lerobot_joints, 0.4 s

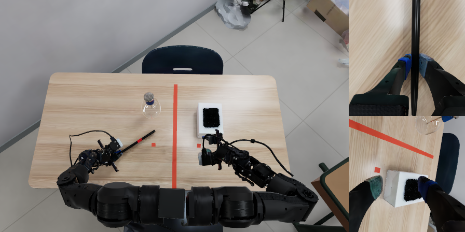R joints 8 74 -48 118 -11 18 -7, 246 -121 193, 50 53 -69, 74 15 65, 49. L joints -22 -52 68 51 -27 -32 -14, 241 253 24, 33 -46 -82, -81 -59 0, 11. Camera -30 11 1179, 37 -1 -93, 2 -100 1
{"right_j1.pos": 8.4, "right_j2.pos": 73.6, "right_j3.pos": -47.5, "right_j4.pos": 117.8, "right_j5.pos": -10.6, "right_j6.pos": 17.7, "right_j7.pos": -7.1, "right_grip.pos": 53, "left_j1.pos": -22.4, "left_j2.pos": -52.3, "left_j3.pos": 67.6, "left_j4.pos": 51.1, "left_j5.pos": -27.3, "left_j6.pos": -32.4, "left_j7.pos": -13.8, "left_grip.pos": 12}

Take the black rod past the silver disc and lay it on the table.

{"right_j1.pos": 8.4, "right_j2.pos": 73.6, "right_j3.pos": -47.5, "right_j4.pos": 117.8, "right_j5.pos": -10.6, "right_j6.pos": 17.7, "right_j7.pos": -7.1, "right_grip.pos": 54, "left_j1.pos": -23.0, "left_j2.pos": -49.4, "left_j3.pos": 68.4, "left_j4.pos": 46.7, "left_j5.pos": -26.0, "left_j6.pos": -32.0, "left_j7.pos": -16.3, "left_grip.pos": 0}
